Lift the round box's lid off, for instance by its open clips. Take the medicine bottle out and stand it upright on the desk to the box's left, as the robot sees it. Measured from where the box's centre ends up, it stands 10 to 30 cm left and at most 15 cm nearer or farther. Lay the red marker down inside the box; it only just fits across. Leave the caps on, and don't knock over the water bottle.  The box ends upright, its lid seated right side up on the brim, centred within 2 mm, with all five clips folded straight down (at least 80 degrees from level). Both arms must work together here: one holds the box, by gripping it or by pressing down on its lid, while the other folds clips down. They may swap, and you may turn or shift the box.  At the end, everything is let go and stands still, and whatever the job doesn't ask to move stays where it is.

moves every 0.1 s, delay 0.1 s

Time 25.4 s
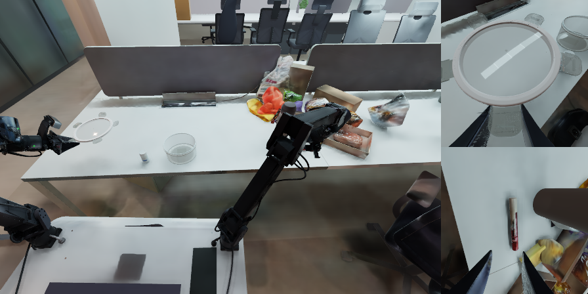C544 R593638402490589545498454589036 L348626389550554568581499441033

R499505499
R498504500
R498504500
R498504500
R498504500
R498503500
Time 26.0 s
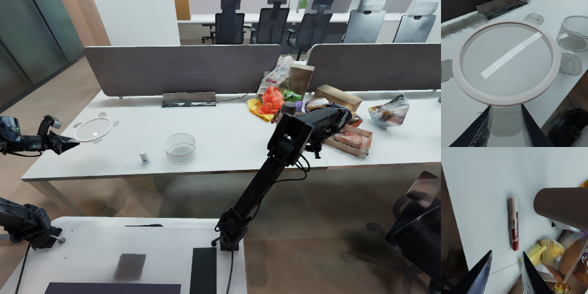C544 R593638402489589545498454589036 L348626389550554568581499441033

hold
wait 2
R500513509497502499500
R500524518493504498500
R502525519492505497500
R501525520491505497500
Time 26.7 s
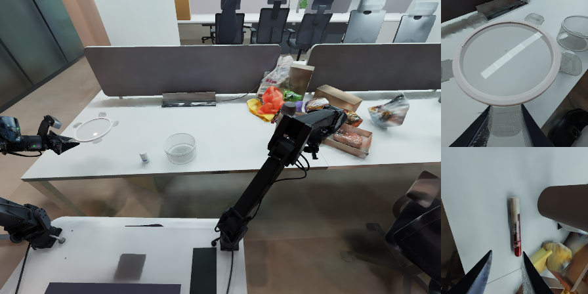C544 R592644406490591541501459591036 L348626389550554568581499441033

R503526521491506496500
R504525516491506497500
R502520509494504498500
R501514506497503499500
R503513505498502498500
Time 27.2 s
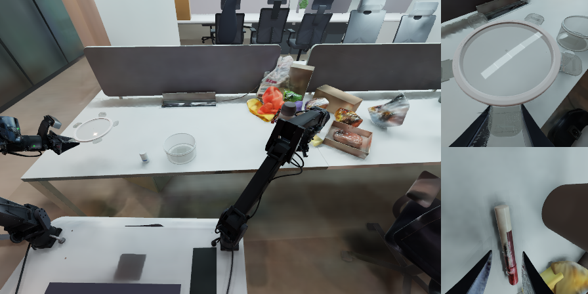C544 R591655415494594532504468595036 L348626389550554568581499441033

R503515506
R502509504
R503502502
R503502500500501498471
R502502499500501499471
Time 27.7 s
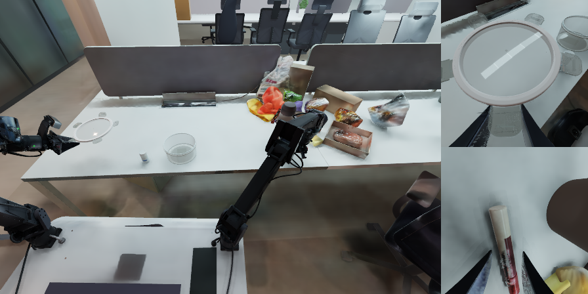C544 R592659416494595531505469595030 L348626389550554568581499441033

R502501500499500499484
R501500499499500499491
R501500499499500499491
R500500499499500499491
R503482487503499500490
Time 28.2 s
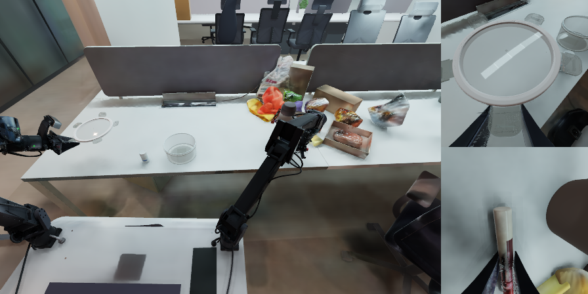C544 R592660417495595532505469595017 L348626389550554568581499441033

R506464475507497500490
R507456475511496500490
R506458481512495500490
R496469489510495501490
R488475492508495502490
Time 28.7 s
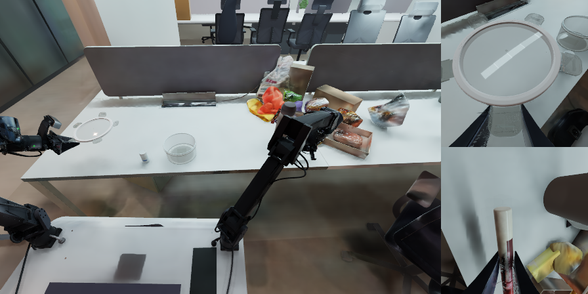C544 R595647406493591540503460592017 L348626389550554568581499441033

R481478495505499502490
R476480498502503502490
R470486501499506503490
R465490503498507503490
R465493503498507503490
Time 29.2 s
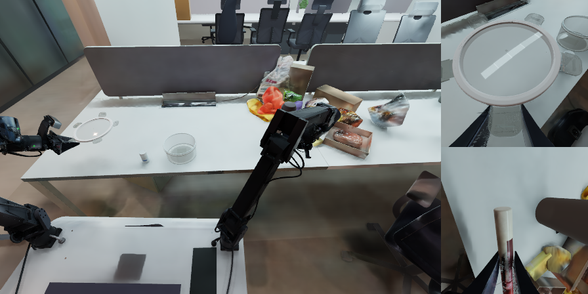C544 R583640403490590541507459591016 L348626389550554568581499441033

R467492503498507503490
R466492503498508503490
R466493502498508503490
R466494503498508503490
R464494504498508503490
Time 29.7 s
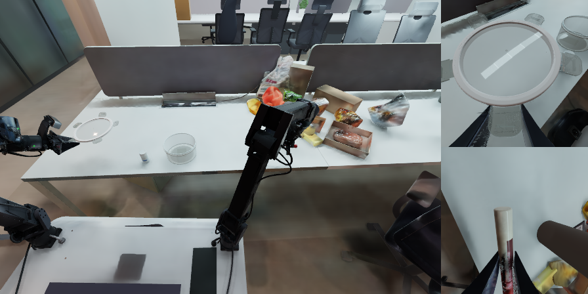C544 R565637403489592537518466592016 L348626389550554568581499441033

R465494503497508503490
R466494503497508503490
R465495502497508503490
R465495501497508503490
R464494502497508504490
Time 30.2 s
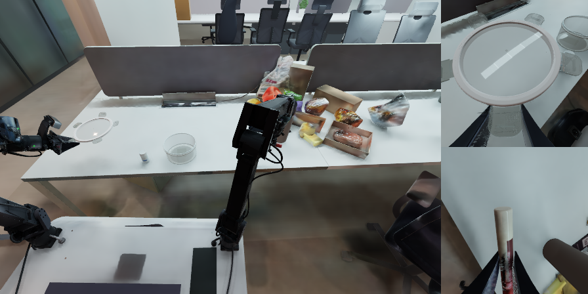C544 R548636403488594532529472592016 L348626389550554568581499441033

R464494501497508504490
R464495501497508504490
R463495501497508504490
R463496501497508504490
R464496501497508504490
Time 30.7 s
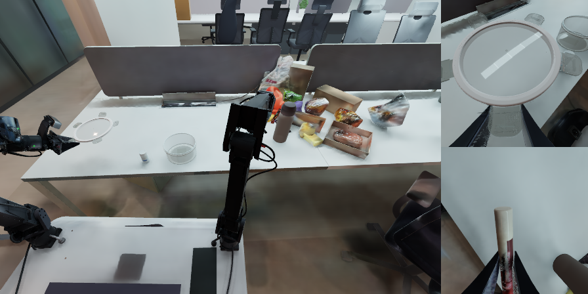C544 R530634404486595528539480590016 L348626389550554568581499441033

R464495502497508504490
R463495502497509504490
R464495501497508504490
R464494502497508504490
R464494502497508503490
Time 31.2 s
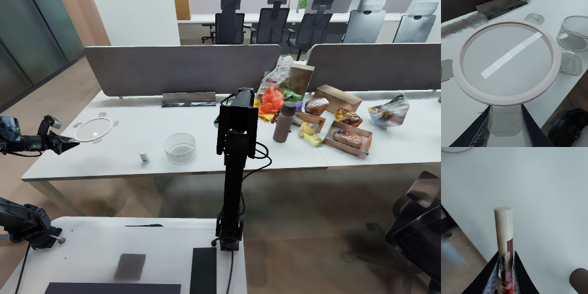C544 R512633404484596523549488586016 L348626389550554568581499441033

R464494503497508503490
R463495503497509504490
R463496503497509504490
R464497503497508504490
R464497504497507504490
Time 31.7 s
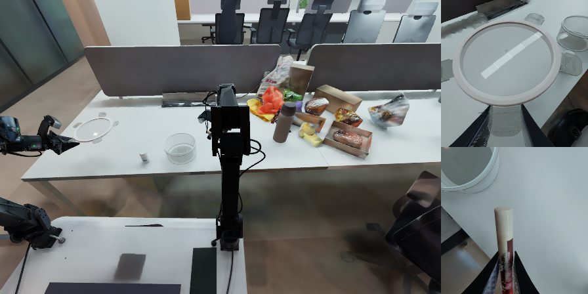C544 R494631404482596520559495581016 L348626389550554568581499441033

R463498505497507503490
R463499504497507503490
R463500505498505502490
R463500506500503501490
R464500506
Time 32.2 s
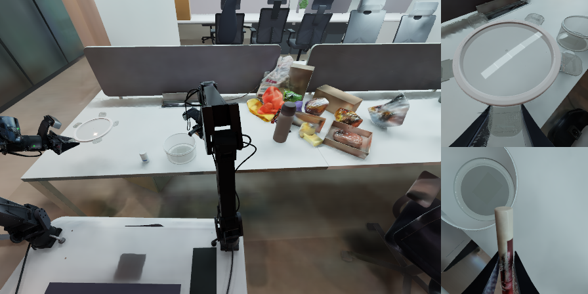C544 R477631405480597516564501576016 L348626389550554568581499441033

R463500507
R464500509
R466501508
R478501506
R483501505
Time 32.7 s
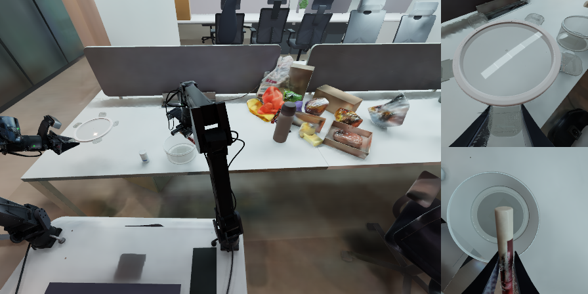C544 R460632407480596517564500576016 L348626389550554568581499441033

R484500505
R483500504
R485500503
R489499504
R491499504
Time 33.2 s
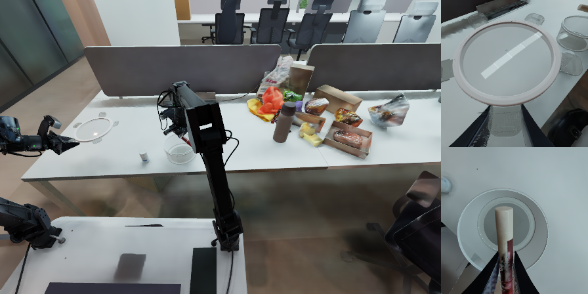C544 R453632407480597517565500576016 L348626389550554568581499441033

R491500503
R491500503
R491500503
R493499504
R495499503
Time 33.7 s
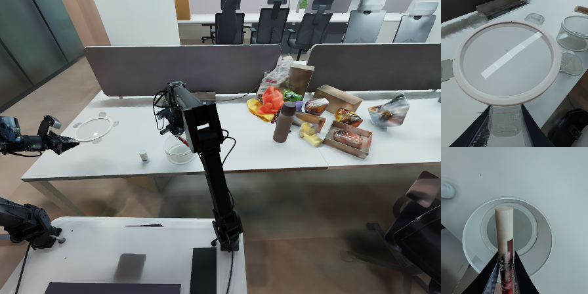C544 R450632408480597517565500576016 L348626389550554568581499441033

R498499503
R499499503
R499499503
R499499503
R499499502
R499500502
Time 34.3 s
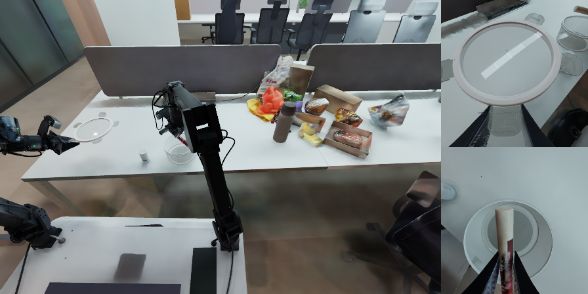C544 R449632408480597517565500576016 L348626389550554568581499441033

R499500502
R499499502
hold
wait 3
R500515500497500498490
R500530500495500495490
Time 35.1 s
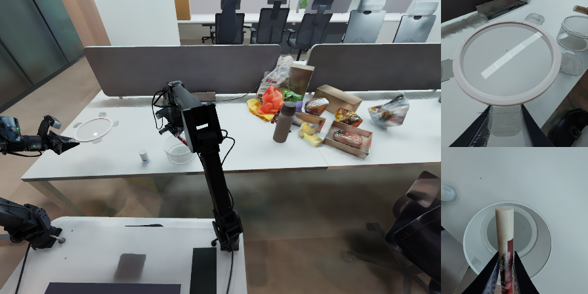C544 R449633409480596517565500576016 L348626389550554568581499441033

R500533500494500494490
R500531499494500494490
R500530499495500494490
R501530499497500496490
R500528499
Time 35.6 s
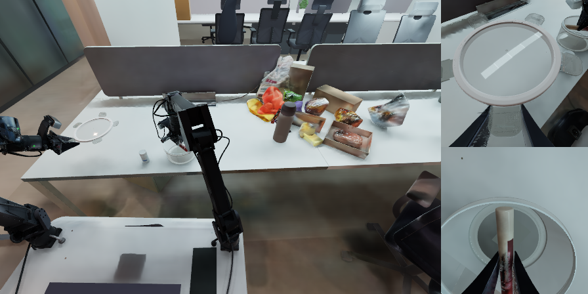C544 R449648409489599509566500576016 L348626389550554568581499441033

R500523500
R499521500
R500517500
R500514500
R500508499
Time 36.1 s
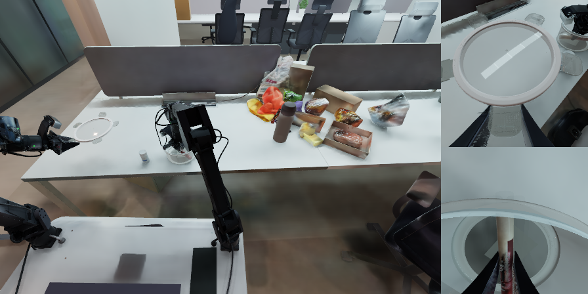C544 R449657409490599509566500576016 L348626389550554568581499441033

R500505499
R499503498499500500514
R499503498498500500511
R501488496501500503507 L515501502500503501490
R502471495504499507500 L530503503500507502490
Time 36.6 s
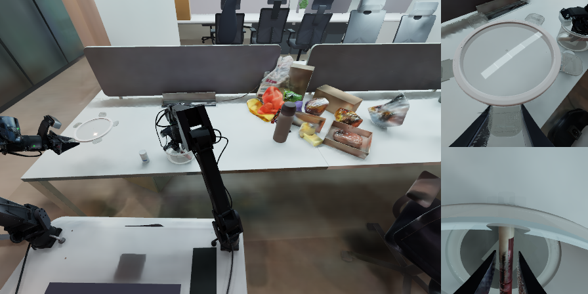C544 R449659409490599509566500575026 L349626390550554567581499441033

R502460496507499509500 L537504504499508502490
R501458499508499510500 L535505504499507502490
R502461497507499509500 L535505504499507502490
R503463496507499509500 L534505504499507502490
R505470495507499508474 L534505505499506502490
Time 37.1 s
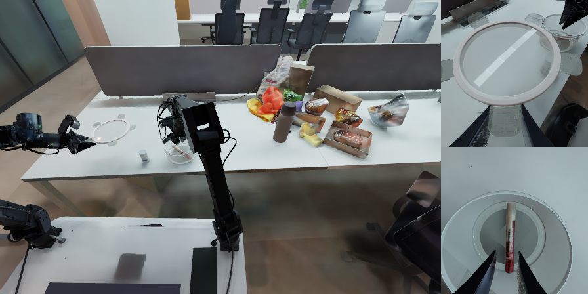C544 R450642408478596519566500575026 L366628391558556559571500429033

R507477495506498507474 L535506505498506502490
R507483494505497506487 L534505505499506502490
R515486490506496508500 L534505506499507503490
R524488487508495510500 L535503507500507503490
R527489487509494511500 L534503507500507502490
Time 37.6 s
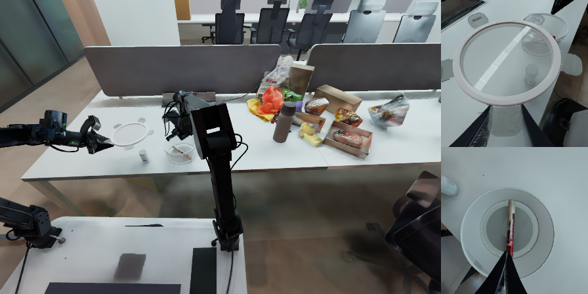C544 R456634403467591526564501577000 L384630392565559548560500420033

R527490487510494511500 L534503507500507502490
R527491485509493511500 L536503507500507502490
R526492484509493511500 L535503507500506502490
R522493486509493510500 L535503506500507502490
R519494488508494508500 L535503507500507502490
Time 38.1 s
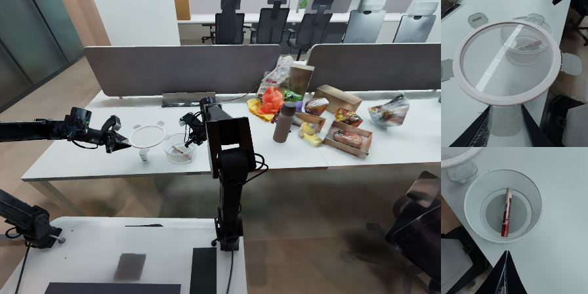C544 R472631396452581535560502580000 L402632394570561537548499412033

R516494490507494507500 L534503507501507502490
R508495493505495505500 L535505507501506502490
R500496497503496503500 L535505508501506502490
R497497499502497502500 L532505508500505502490
R497497499 L520503506500503502490
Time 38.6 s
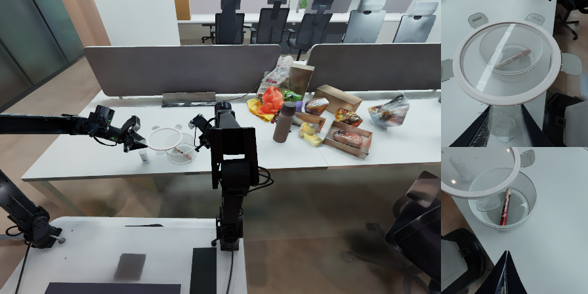C544 R478630393446575538557500582000 L419635397572563527536499407033

R497497499 L515505506
R497498499 L513507507
R498498500 L513507508
L512504507
L510502507
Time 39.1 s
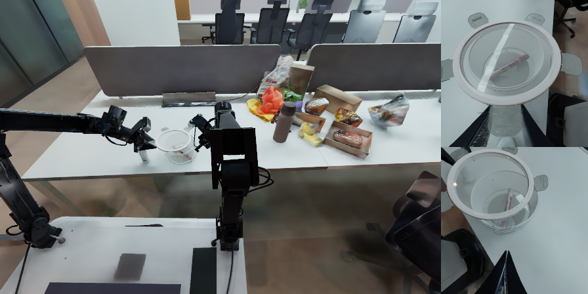C544 R477629393444574538556500583000 L426638398572565524533498406033

L508502506
L507502506
L507502506
L507502506
L507501505
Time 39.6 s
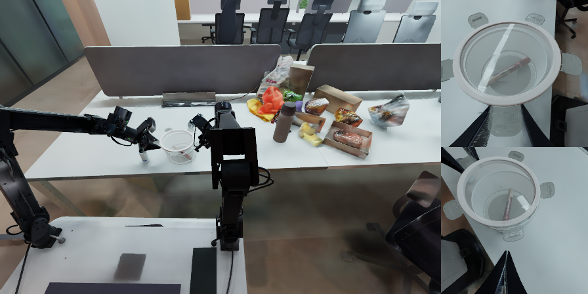C544 R477629393444574538556500583000 L430640400572565525533499406033

L504500505
L501499504
L500499504
L500498503
L500498503
L500499503
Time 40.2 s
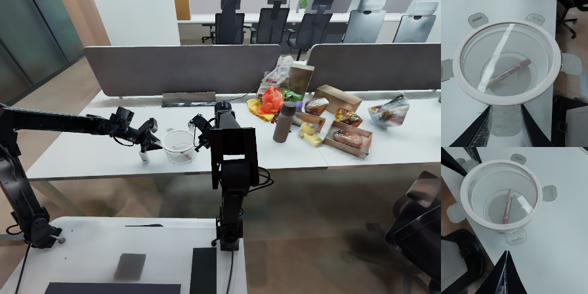C544 R477629393444574538556500583000 L431640400572565525534499406033

L500498503
L500499502
hold
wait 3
L501504500
L501507500
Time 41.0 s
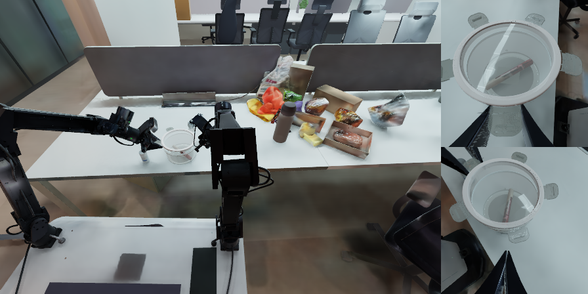C544 R477629393444574538556500583000 L431640401572564526535500406033

L500507499
L499509498498500502490
L499509499498500503490
L499510499498500504490
L499509498498500504490
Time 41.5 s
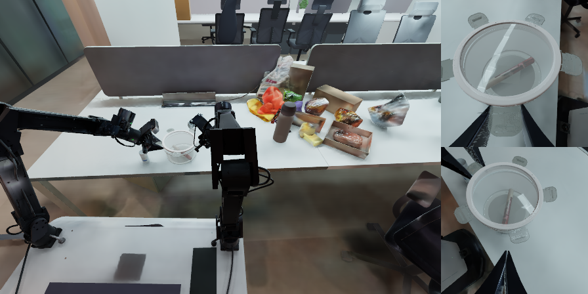C544 R477629393444574538556500583000 L431642402571566526535500406033

L498508498498500505490
L497509497498500505490
L498508498498500504490
L498506498
L498504498
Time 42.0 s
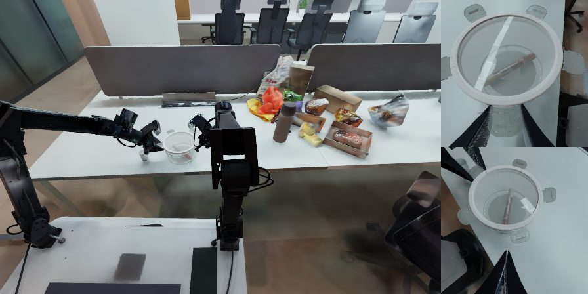C544 R477629393444574538556500583000 L431644402568569526536500407033

L498503498
L498503498
L498503498
L499503498
L499502499
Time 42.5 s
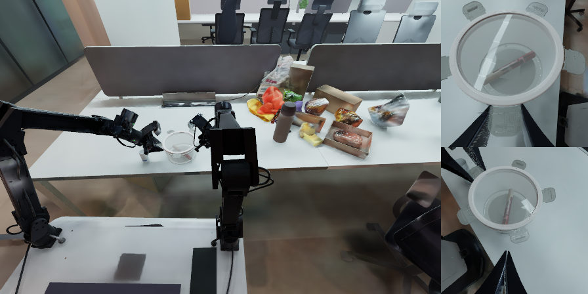C544 R477629393444574538556500583000 L431645401567570525535500406033

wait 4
R487504507
R474507514501500502500 L501500499
R470509518
R472509520502502501500
R470508522502503501500
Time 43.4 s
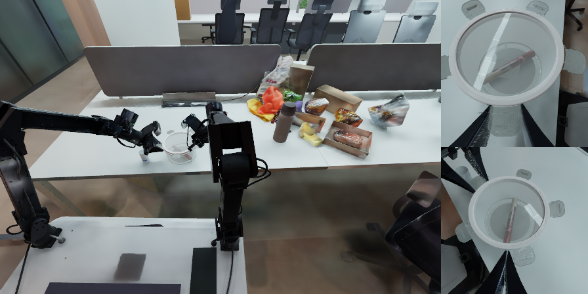C544 R468631397441572537554501584000 L431645401567570525535500406033

R471508521502503502500
R475512519502503501500
R479517518
R488515512
R497510507
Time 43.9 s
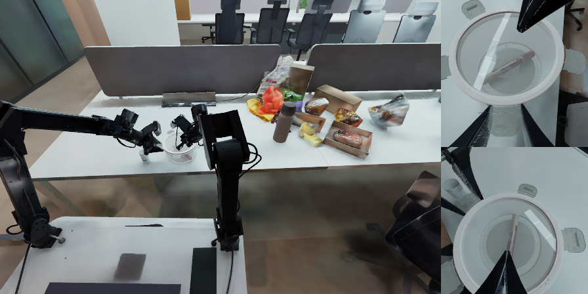C544 R455637404440571538554501584000 L431645401567570525535500406033

R505511502
R509517498
R507514499 L500500500500500500514
R506511499 L500499500500500499512
R506510498498502497500 L496491498501507496509
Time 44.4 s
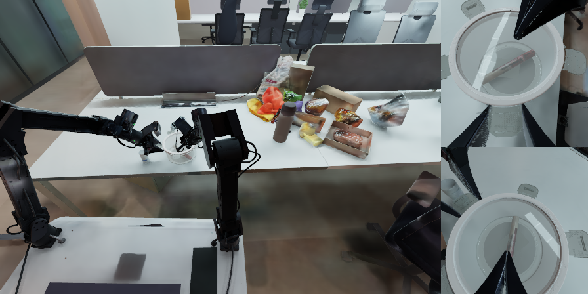C544 R455639404438568540554500584000 L431645401566571525535500406040

R506510498498502497500 L492482496502513492500
R506511498498502497500 L489476495503516490500
R506511498498502497500 L490471496505517489500
R506510498498502497500 L495480496504512493460
R505509498497502497500 L498490497502506496460
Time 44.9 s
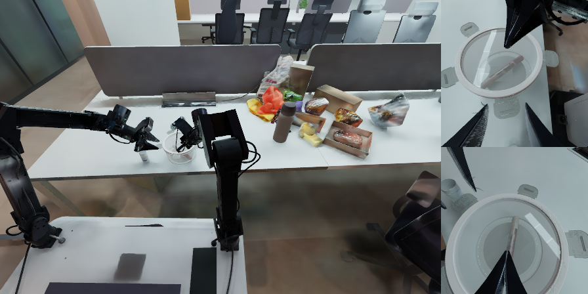C544 R454640404437567540554500584000 L428638400578562514518499402038

R505509498497502497500 L500496498501502499469
R505509498497502497500 L501496498501501499489
R505509498497502497500 L500496499
R505508498498502497500 L500496499
R505508498498502497500 L500498499
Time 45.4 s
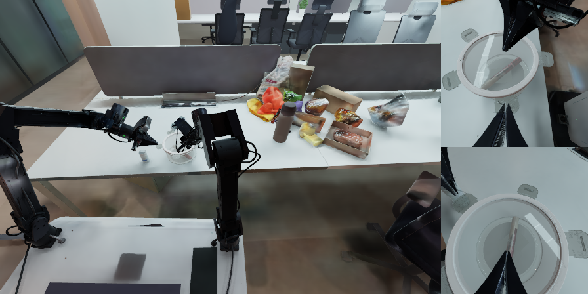C544 R454640404438567540554500584000 L427637400579560512515500401000

R505508498498502497500 L500503500
R505508498498502497500 L500508500
R505508498498502497500 L500515500
R505508498498502497500 L500522501
R505508498498502497500 L503522502
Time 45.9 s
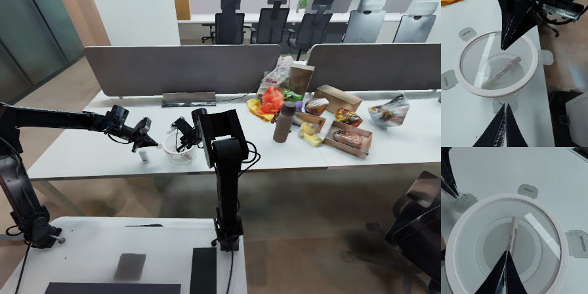C544 R454640404437567540554500584000 L427640399579560512515500401000

R505508498498502497500 L507518504
R505508498498502497500 L510511505
R505508498498502497500 L511508505
R505508498498502497500 L509505505
R505508498497502497500 L506503506
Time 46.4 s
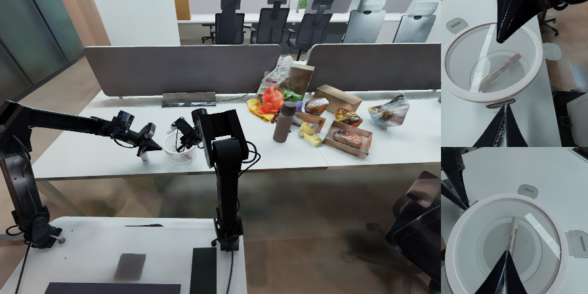C544 R455640404438567540554500584000 L430645400580559511514500401000

R505508498497501497500 L493499503500500500500
R504508497497501498500 L482494499
R503508497497501498500 L483485508500502498500
R503508497497501498500 L488476520501504497500
R503508497497501498500 L494478522501504496500
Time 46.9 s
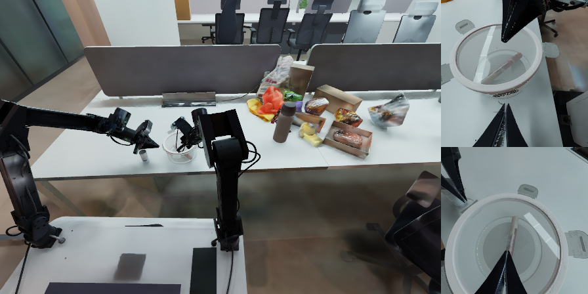C544 R455640405438567541554499584000 L427641402581558511512501401000

R503508496497501498500 L502490523499504497500
R503508496497501498500 L509497528498504497500
R503508497497501498500 L513498532498504497500
R503508497497501498500 L515498532498504497500
R504508497497501498500 L516499531499504497500
